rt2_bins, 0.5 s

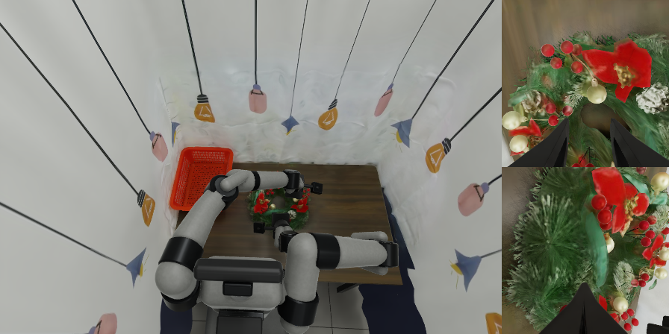R 313 -121 108, 63 11 -77, 77 5 63, 0. L 422 -200 141, 12 -19 -98, -98 15 -15, 34. Camera -106 -37 1244, 51 3 -86, 4 -100 -1

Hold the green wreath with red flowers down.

0 128 128 128 128 128 128 255 128 128 128 128 128 128 160
